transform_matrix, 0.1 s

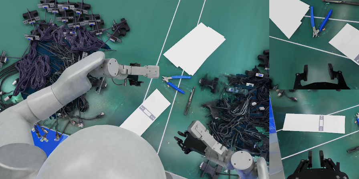R 282 -133 132, 24 72 -65, 95 -32 0, 17. L 479 87 121, 42 -38 -82, -90 -29 -32, 48. Camera 73 -26 1044, 34 12 -93, 32 -95 0
right matrix: 0.208 0.948 0.241 0.282 0.613 -0.318 0.724 -0.133 0.762 -0.003 -0.647 0.132; gripper: 0.017
left matrix: 0.115 -0.901 0.418 0.479 -0.879 -0.289 -0.380 0.087 0.463 -0.324 -0.825 0.121; gripper: 0.048

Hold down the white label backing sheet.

right matrix: 0.191 0.953 0.234 0.283 0.617 -0.302 0.726 -0.101 0.763 0.006 -0.646 0.120; gripper: 0.012
left matrix: 0.039 -0.937 0.348 0.472 -0.921 -0.169 -0.351 0.071 0.388 -0.307 -0.869 0.116; gripper: 0.044
